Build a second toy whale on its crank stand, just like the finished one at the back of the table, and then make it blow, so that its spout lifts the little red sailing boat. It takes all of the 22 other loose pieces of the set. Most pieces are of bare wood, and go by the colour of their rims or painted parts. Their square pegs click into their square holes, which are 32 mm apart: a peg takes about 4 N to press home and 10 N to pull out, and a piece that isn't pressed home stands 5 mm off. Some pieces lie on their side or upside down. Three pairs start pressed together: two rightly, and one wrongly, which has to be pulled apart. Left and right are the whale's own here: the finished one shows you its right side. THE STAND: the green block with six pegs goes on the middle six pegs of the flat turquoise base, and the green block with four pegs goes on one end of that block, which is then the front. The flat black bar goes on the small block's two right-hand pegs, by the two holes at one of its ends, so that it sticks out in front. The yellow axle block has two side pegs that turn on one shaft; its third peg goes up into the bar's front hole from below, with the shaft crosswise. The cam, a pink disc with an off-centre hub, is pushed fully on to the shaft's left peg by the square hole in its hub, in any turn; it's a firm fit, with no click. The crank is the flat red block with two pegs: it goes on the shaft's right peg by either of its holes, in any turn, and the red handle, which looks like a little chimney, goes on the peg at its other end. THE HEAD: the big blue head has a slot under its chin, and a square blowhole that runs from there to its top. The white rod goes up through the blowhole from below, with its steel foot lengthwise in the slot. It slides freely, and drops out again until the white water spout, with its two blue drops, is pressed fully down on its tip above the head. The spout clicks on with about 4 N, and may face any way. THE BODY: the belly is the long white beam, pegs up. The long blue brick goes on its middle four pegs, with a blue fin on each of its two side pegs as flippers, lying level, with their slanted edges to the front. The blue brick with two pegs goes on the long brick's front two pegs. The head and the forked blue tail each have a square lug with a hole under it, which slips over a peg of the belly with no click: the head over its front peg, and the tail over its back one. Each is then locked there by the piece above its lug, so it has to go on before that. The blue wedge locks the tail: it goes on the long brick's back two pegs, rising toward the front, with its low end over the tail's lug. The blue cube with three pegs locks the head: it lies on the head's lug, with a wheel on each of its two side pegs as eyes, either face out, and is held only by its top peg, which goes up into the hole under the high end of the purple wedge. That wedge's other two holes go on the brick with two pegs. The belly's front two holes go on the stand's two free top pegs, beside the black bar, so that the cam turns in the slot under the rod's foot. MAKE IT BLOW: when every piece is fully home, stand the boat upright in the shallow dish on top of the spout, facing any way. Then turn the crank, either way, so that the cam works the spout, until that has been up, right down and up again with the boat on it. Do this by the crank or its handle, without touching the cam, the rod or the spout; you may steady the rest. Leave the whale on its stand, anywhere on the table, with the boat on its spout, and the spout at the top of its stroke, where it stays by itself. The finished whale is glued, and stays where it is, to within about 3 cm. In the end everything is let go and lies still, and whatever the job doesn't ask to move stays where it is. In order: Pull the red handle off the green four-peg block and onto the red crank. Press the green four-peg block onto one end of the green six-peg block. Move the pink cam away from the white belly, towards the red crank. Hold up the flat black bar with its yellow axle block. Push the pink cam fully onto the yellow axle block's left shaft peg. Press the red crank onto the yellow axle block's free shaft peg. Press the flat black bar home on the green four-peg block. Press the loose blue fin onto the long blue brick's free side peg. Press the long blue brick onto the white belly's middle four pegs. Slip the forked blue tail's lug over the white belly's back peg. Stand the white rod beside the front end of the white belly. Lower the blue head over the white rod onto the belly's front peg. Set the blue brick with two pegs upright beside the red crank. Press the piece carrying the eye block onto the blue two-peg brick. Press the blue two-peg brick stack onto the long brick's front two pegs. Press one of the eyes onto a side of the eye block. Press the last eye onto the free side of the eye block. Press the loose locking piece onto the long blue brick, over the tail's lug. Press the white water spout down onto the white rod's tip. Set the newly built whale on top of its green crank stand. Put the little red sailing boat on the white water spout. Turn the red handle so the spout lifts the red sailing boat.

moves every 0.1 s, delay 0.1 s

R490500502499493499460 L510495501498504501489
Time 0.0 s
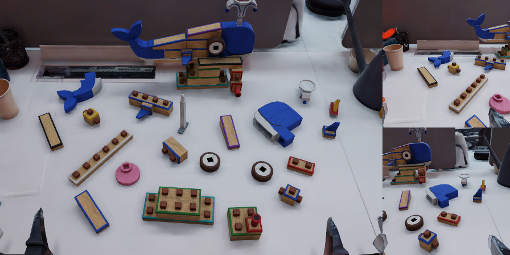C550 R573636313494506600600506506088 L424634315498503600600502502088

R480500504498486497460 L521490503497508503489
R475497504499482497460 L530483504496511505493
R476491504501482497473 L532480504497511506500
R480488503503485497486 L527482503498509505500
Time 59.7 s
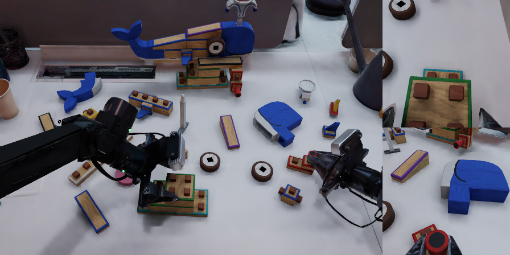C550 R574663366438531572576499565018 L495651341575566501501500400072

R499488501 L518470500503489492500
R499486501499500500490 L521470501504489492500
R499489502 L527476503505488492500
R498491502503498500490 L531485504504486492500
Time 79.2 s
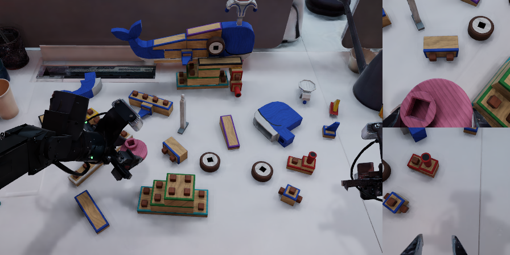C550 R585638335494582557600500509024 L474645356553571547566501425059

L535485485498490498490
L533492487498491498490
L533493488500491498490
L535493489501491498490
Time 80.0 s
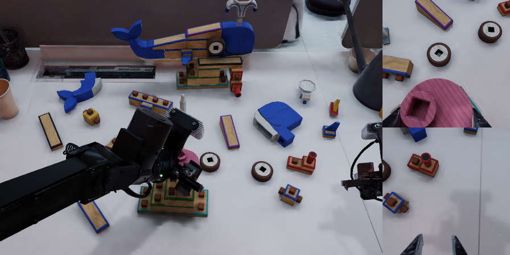C550 R585638335494582557600500509024 L501641345542572555580500439059

L534498489500491498490
L534499488499491499490
L533499488499491499490
L533504487499490499490
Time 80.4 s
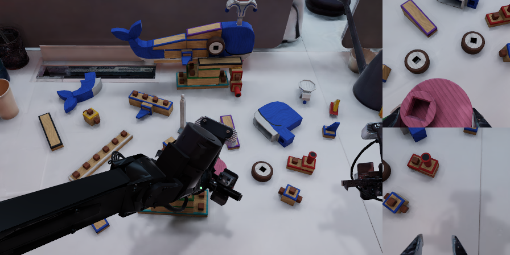C550 R585638335494582557600500509024 L515641340537571559585500447059

L532508488500490499490
L530511488500491500490
L525518491500491499490
L521525493500490499490
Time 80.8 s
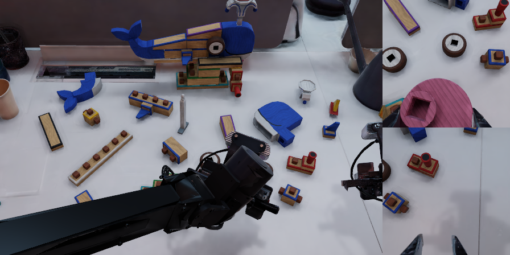C550 R585638335494582557600500509024 L527645335531571563590500456059

L519528495500490499490
L516529496500491498490
L512529498500491498490
L509527500501492498490
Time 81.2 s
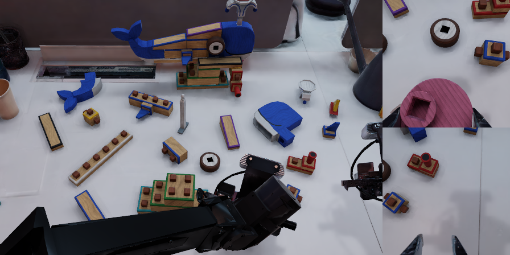C550 R585638335494582557600500509024 L533659332524572565594500465059

L505516501501494499490
L505511501501495498490
L504511502501496498490
L504514501501496499490
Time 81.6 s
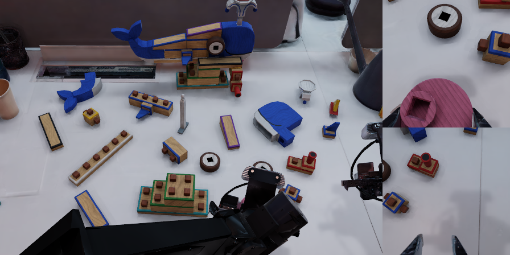C550 R585638335494582557600500509024 L535665332521572567596499471059

L503512500501497500490
L502506501
L501503502
L501504503
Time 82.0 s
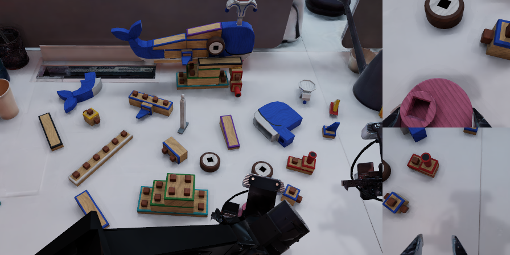C550 R585638335494582557600500509024 L536669332519572567596500473059

L501506502
L499508501501498500490
L499508501
L499505501
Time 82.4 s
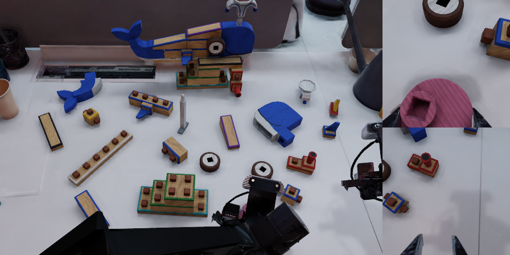C550 R585638335494582557600500509024 L536672332519571568596499474059

L499503501
hold
hold
hold
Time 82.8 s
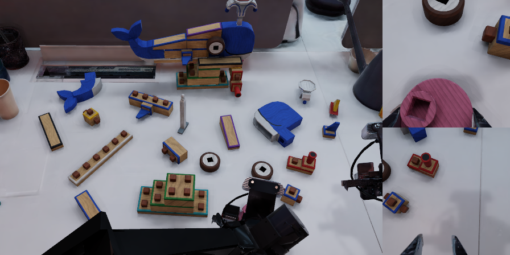C550 R585638335494582557600500509024 L536672332519571568596499474059

hold
hold
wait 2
L500503500
L500506500
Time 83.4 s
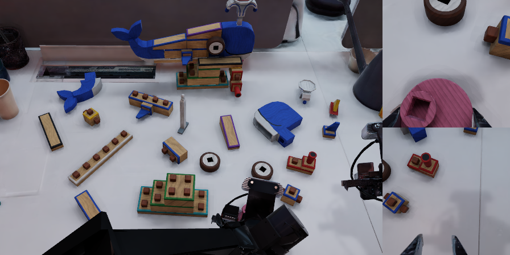C550 R585638335494582557600500509024 L536673332519571568597499474059

L499507500500500501490
L499506500
L499506500501500502490
L500504500
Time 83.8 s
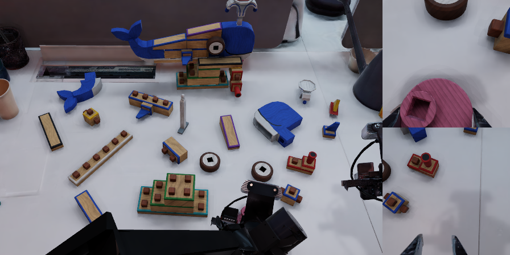C550 R585638335494582557600500509024 L535675332518571568597501475059

hold
hold
hold
hold
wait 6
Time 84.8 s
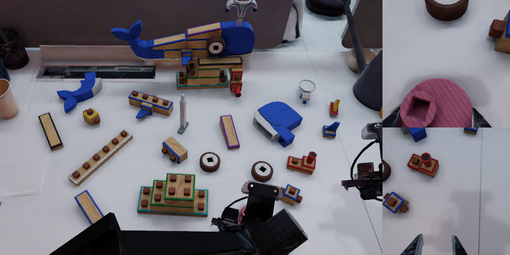C550 R585638335494582557600500509024 L536675332517570569597501475059

L500501499499500500514
L500501499499501500512
L500501500499500500508
L501498501
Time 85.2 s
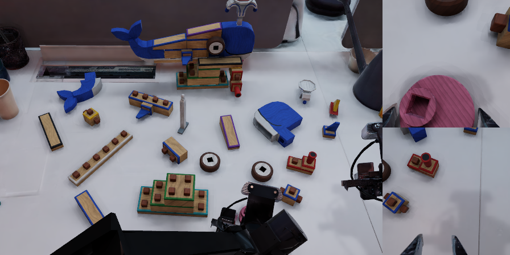C550 R585638335494582557600500509024 L535676332517571568597502474069

L500498501
L500498501
L498490493
L496482486501500499500
L484478483501498499476
L475476485502495499476
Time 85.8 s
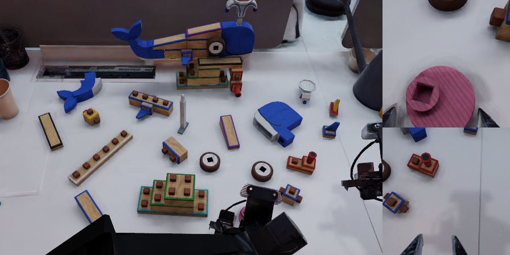C550 R585638335494582557600500509024 L533673327517572567596502473060

L472482491502493500486
L469487496502493500500
L464491498502494499500
L461491500502493499500
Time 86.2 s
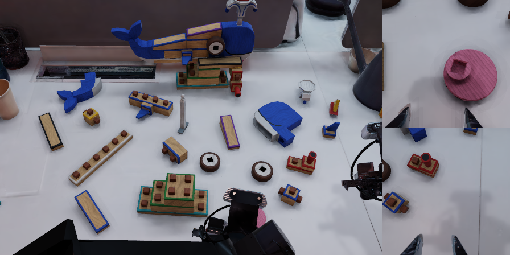C550 R585638335494582557600500509024 L521669323513572568598503479046

L462489502503492499500
L461490503503492499500
L461491502503493499500
L461492503502493499500
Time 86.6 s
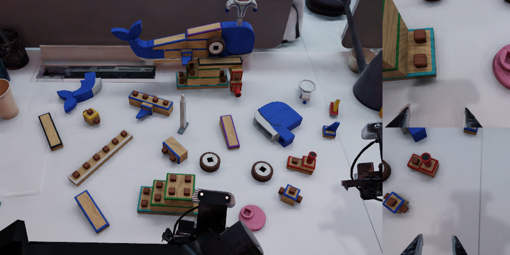C550 R585638335494582557600500509024 L506667323507572569599503487046

L462492503502493499500
L462492502503493499500
L461493501503493499500
L461492502502493499500
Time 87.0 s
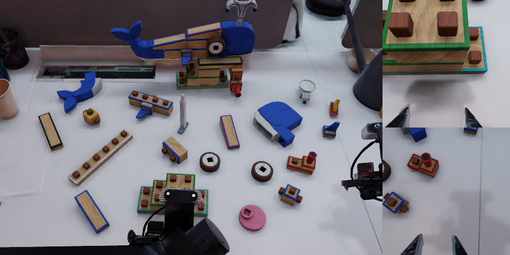C550 R585638335494582557600500509024 L492665322503572569600502494046

L461492503502493499500
L461493501502493500500
L461495500502494500500
L461495500501494500500
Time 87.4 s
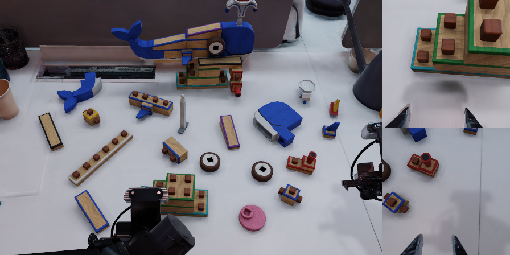C550 R585638335494582557600500509024 L477663322497571570600501503046

L462495503501494500500
L462496506501494500500
L463497506501495501500
L465497512501495500500
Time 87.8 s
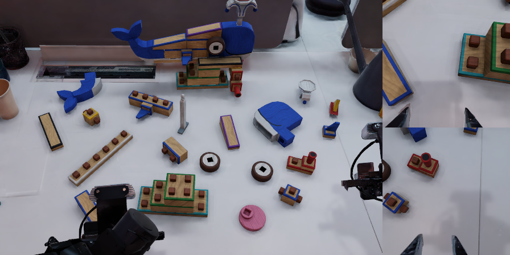C550 R585638335494582557600500509024 L462662323491571570599501511046

L467497519501495500500
L469498522501495500500
L474498525501496500500
L477499529501496500500
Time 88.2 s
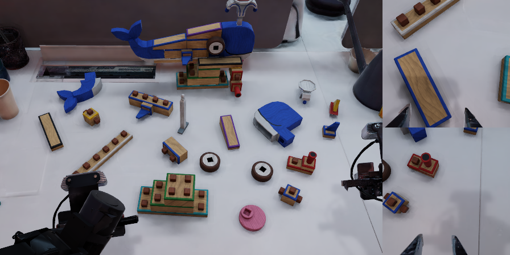C550 R585638335494582557600500509024 L449662330486571569598501519046

L479499532501496500500
L479498533502496500500
L480498534502496500500
L480498534502495500500
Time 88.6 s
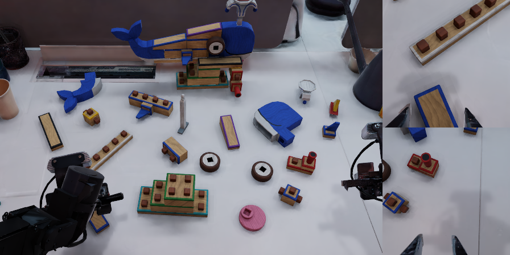C550 R585638335494582557600500509024 L441663341482572567597501525046

L480498534502495500500
L479498534501495500500
L479498534501495500500
L479498533501495500500
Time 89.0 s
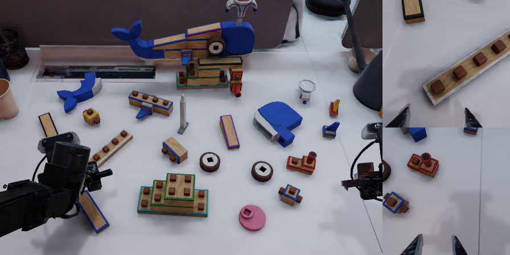C550 R585638335494582557600500509024 L432663354477571566595501533046

L479499533501495500500
L479499532501495500500
L478500532501495500500
L478500532501495500500
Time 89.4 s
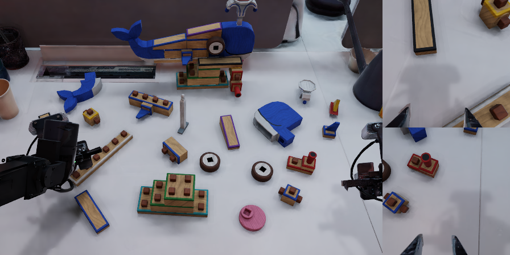C550 R585638335494582557600500509024 L424663366472571565592500539046

L478500532500495500500
L478500532500495500500
L479501529500495500500
L482502525500496500500
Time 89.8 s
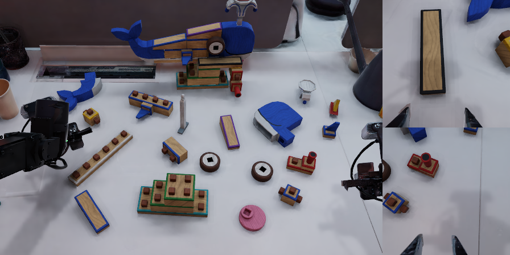C550 R585638335494582557600500509024 L415664378468571562589500546046

L489501516
L491501514500498500500
L491502514501498501500
L492503513501497500500
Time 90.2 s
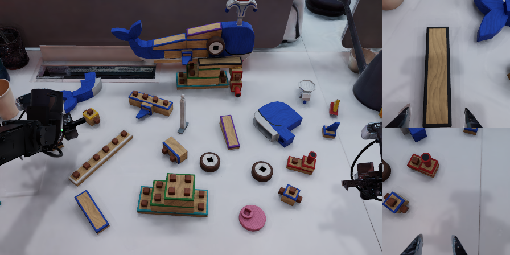C550 R585638335494582557600500509024 L412665384466572561588500548046

L492502511
L493499509
L495500507
L497502506
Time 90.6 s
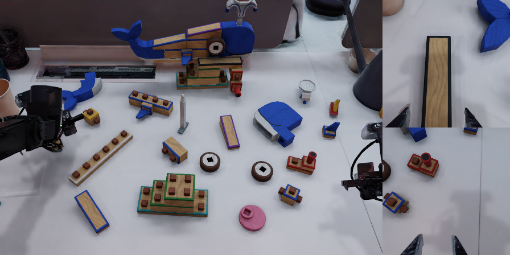C550 R585638335494582557600500509024 L409667387465571561587500550046

L497503506
L496503507
L496503507
L497500506
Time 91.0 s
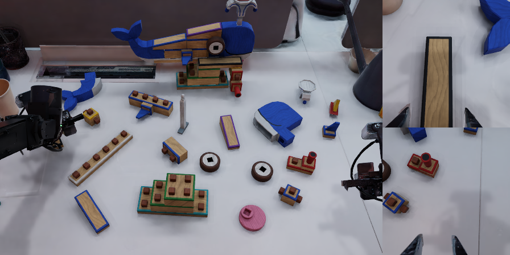C550 R585638335494582557600500509024 L408669388465572560587500550046

L499498505
L499496504
L500496503
L500497503
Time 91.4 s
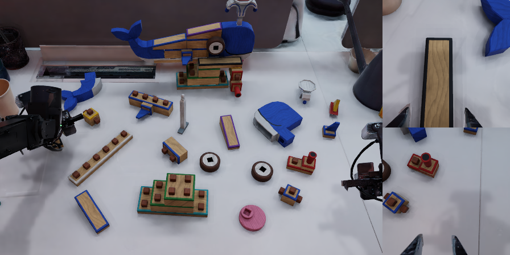C550 R585638335494582557600500509024 L408669389465572560587500550046

L499497503
L499497502
L500498501
hold
hold
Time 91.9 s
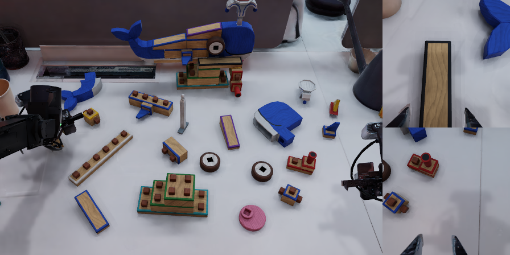C550 R585638335494582557600500509024 L408669389465571561587500550046

L497501503
L494504506501499501500
L492509509
L492514511
L493513511
